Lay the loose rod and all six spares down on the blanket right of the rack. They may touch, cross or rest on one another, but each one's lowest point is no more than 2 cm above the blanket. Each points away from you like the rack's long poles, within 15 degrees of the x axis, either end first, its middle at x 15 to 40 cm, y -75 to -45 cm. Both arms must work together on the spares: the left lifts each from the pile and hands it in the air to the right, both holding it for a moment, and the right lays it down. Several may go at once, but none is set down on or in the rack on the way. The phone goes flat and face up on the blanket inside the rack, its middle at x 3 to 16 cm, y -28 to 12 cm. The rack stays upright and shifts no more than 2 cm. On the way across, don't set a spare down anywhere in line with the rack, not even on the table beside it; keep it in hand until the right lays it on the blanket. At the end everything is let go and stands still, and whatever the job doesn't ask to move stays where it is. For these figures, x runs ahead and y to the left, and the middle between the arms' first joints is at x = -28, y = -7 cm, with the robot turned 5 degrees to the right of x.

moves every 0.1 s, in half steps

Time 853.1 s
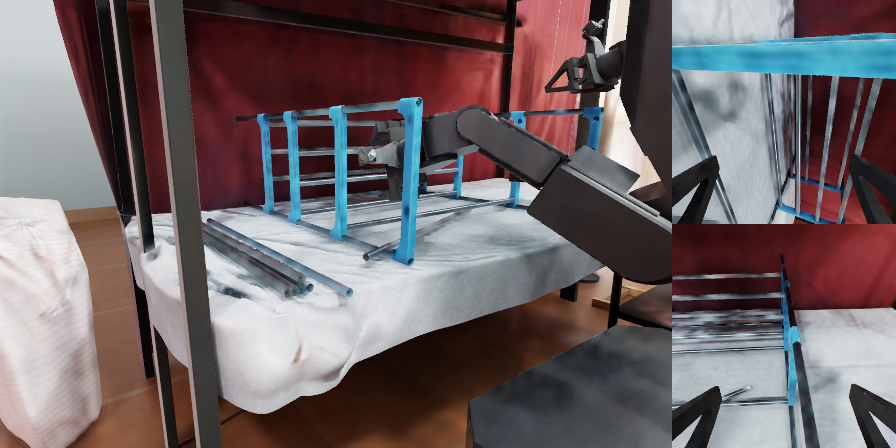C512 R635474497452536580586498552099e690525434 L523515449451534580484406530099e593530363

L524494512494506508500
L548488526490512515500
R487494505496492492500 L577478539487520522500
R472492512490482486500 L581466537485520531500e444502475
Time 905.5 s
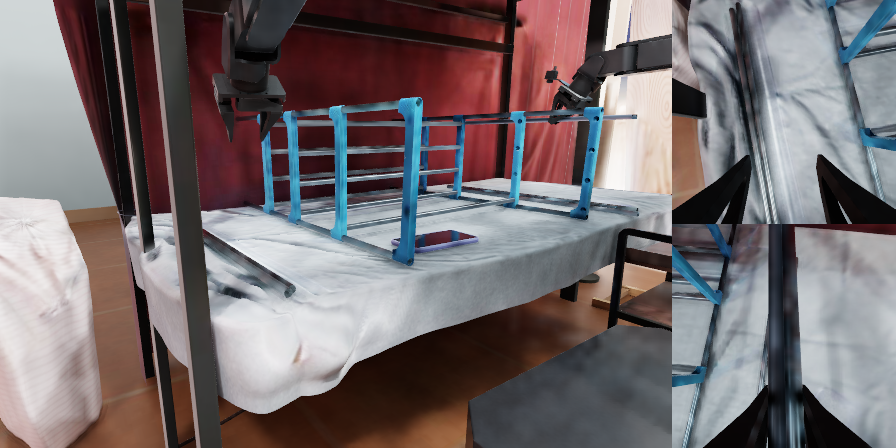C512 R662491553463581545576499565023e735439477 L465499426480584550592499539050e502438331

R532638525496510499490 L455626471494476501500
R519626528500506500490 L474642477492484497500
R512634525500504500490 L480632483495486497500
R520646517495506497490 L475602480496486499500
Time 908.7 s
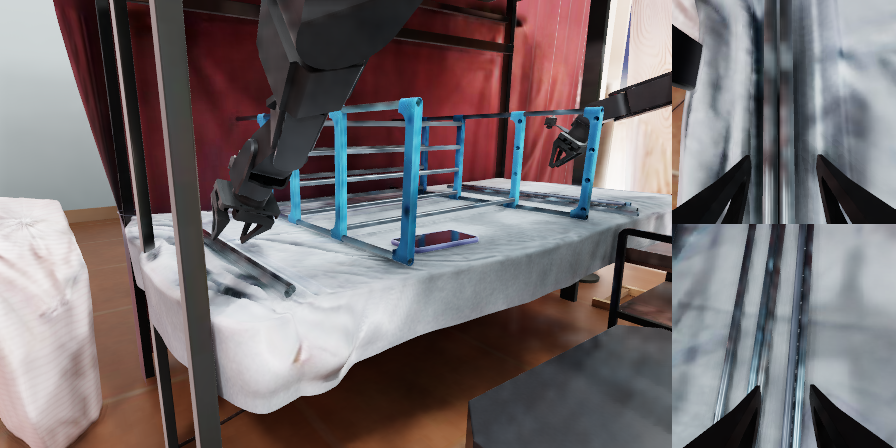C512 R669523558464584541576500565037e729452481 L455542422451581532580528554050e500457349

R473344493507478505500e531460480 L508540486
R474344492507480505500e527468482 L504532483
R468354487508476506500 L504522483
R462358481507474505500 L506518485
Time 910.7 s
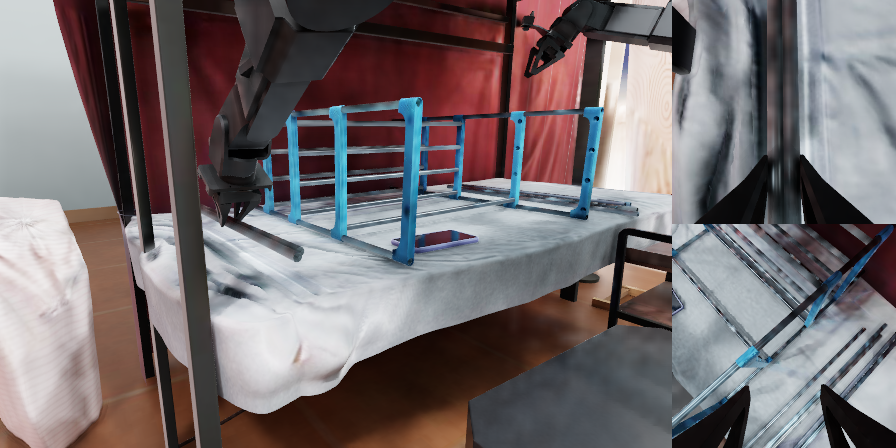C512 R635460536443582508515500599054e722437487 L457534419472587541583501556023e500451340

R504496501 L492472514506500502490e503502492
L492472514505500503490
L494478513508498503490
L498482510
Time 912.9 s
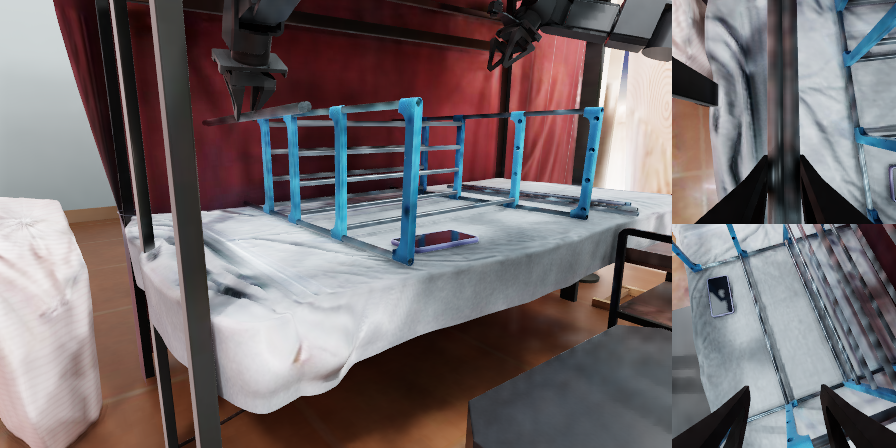C512 R600459509445582483469499595054e698434496 L467488425478586545590500544023e502438330

R372504403498456499500 L584400559505540503490e496504512
R383500416500462500500 L595416567506544502490e490512528
R395500427500468500500e388474507 L610432580506550499490
R421502445500476500500e412468500 L621458578501554498490
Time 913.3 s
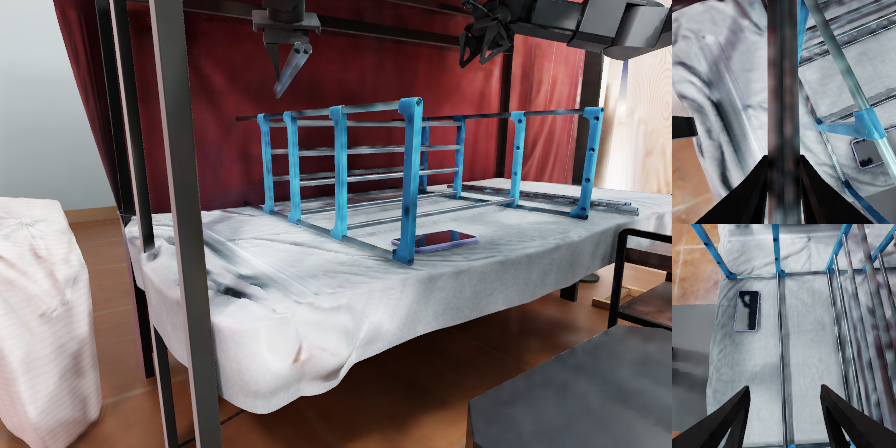C512 R581459494450581470448500585054e679433500 L482474434490586550598500519023e501439332

R438502459501480498500 L620458579504556501490
R463502476498490499500 L623476576503556500490
R478506490 L626488578503558500490
R491502496e490478498 L631498577501560498490
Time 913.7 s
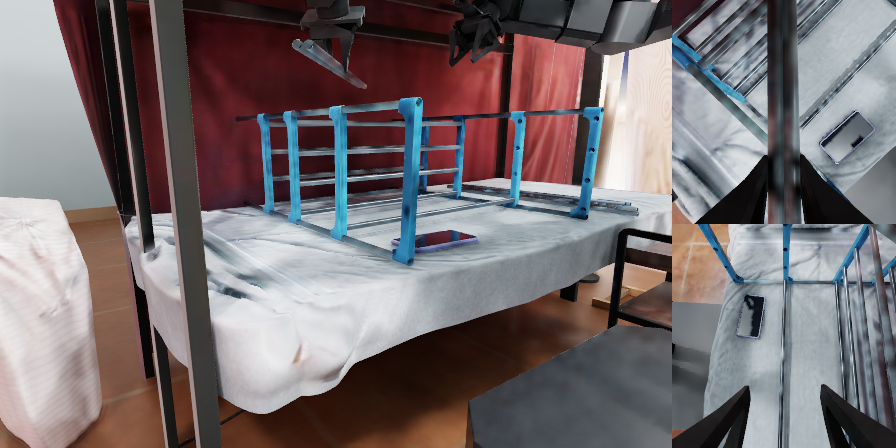C512 R575459490453582466441500581054e671430500 L506469448510585551598500479023e499441346

R491502496e491474496 L631502575501558498490
R496500499 L626506574500558500490
R493502495 L625508573498558499490
R495504497 L607506570498550499490e513486617
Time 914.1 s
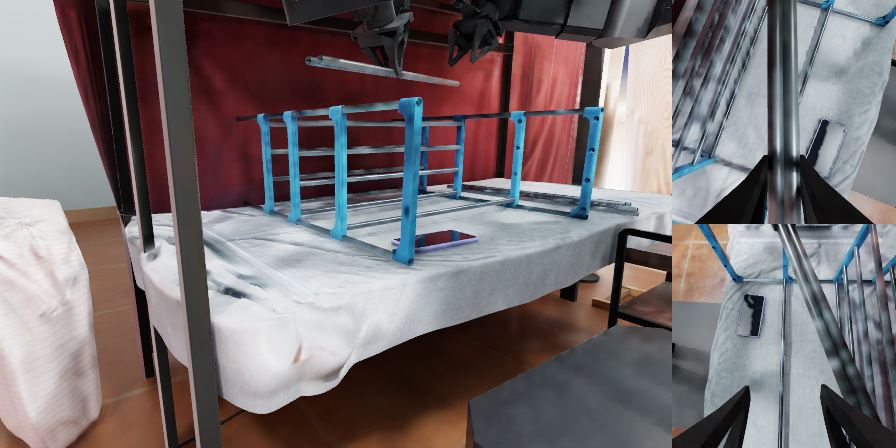C512 R574459490454582467441500581054e671427499 L536470463534585541576501435023e499444369

R495502497 L595506564498544499490e519476609
R495518497e496496499 L568504550497532500490
R496534495e496506499 L552506541497524498490
R501556498503498495500 L527508524497512498490
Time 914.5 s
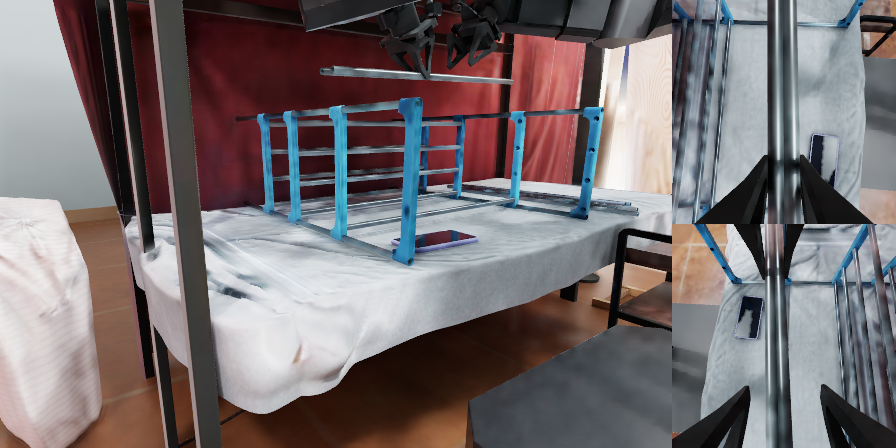C512 R573461490452581466441499581054e670427499 L550470470542585532560501420023e502442384

R502562494 L504504515e504466515
R503564492 L495502507e500458503
R505552493 L486500502497496505490
R503528495 L490502503
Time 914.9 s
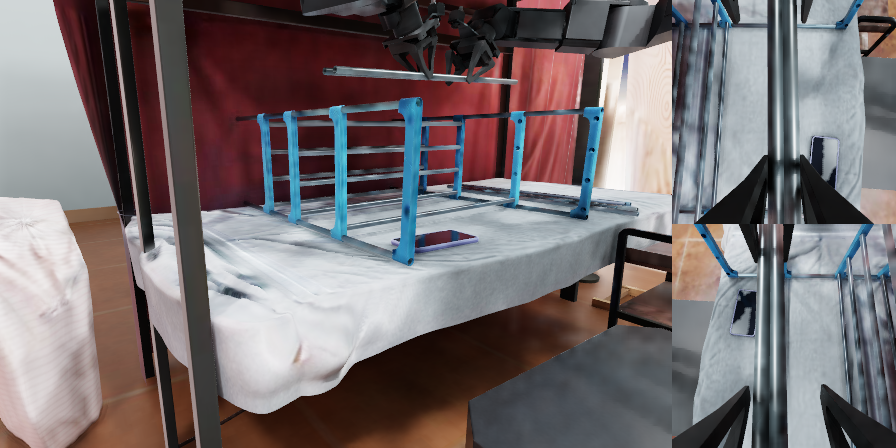C512 R573470490453581466441500581054e670432500 L551470472543585531558501419023e503437386

R503516495 L495506504
R503510495 L498504503
R503510495 L499504502
R503510495
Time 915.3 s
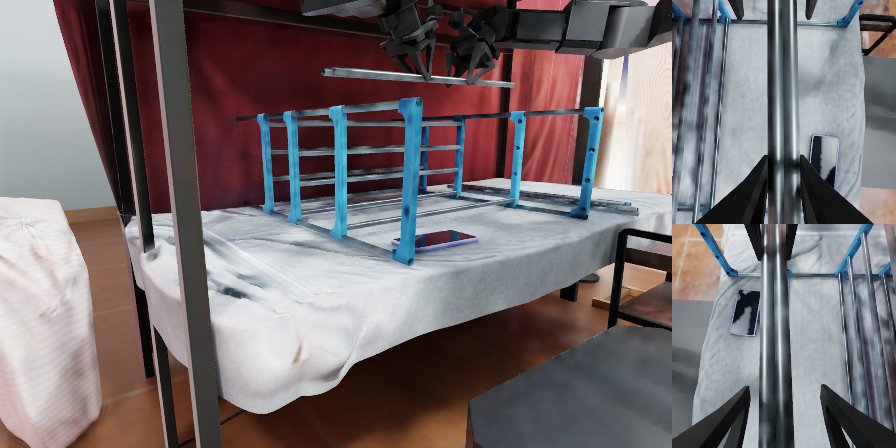C512 R573471490453582466441500581054e670433500 L551471472542585531559500419023e503437386

R503510495
R501506498500500500460
R503502500500500500460
R503500500500500500460
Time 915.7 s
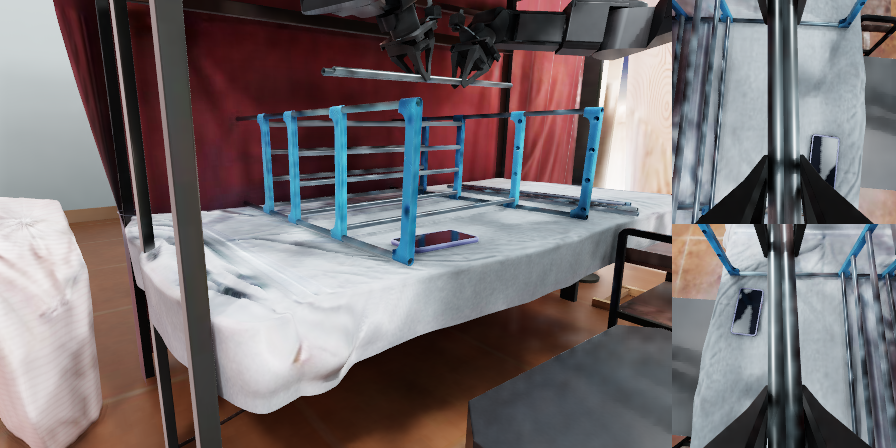C512 R573472489453582466440500580023e670433500 L550471472542585531560499420023e503437386

R500500500500500500477
R500500500500500500478
R502500501500500500478
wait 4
L501498498502502501507
L498498499
